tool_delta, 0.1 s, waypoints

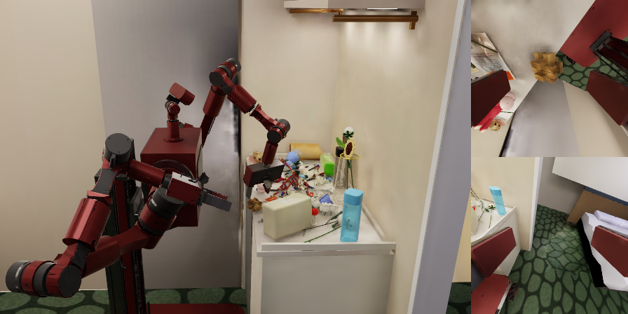R -31 492 1012, 92 38 1, 13 -28 -95, 92. L 93 760 1655, -19 94 28, -84 -1 -54, 88. Base. Head 22 38. Camera 856, 0 34 94, 100 0 0

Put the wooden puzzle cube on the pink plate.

R500500499500500500500 L502493553500500501501 B500500500 E499499
